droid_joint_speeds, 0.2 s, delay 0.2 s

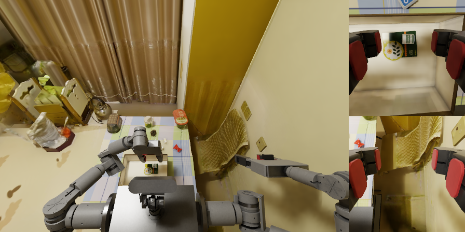R joints 124 47 98 90 -42 93 6, 263 -499 905, 58 1 -81, 0 -100 -1, 106. L joints -153 -112 149 -85 -48 121 -84, 407 71 592, 11 -7 -99, -6 -100 6, 106. Camera -122 -49 1695, 66 -4 -75, -2 -100 3

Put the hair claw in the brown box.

[0.00, 0.00, 0.00, 0.00, 0.00, 0.00, 0.00, 0.00, -0.24, 0.76, -0.16, 0.02, -0.41, -0.10, 1.07, 0.00]
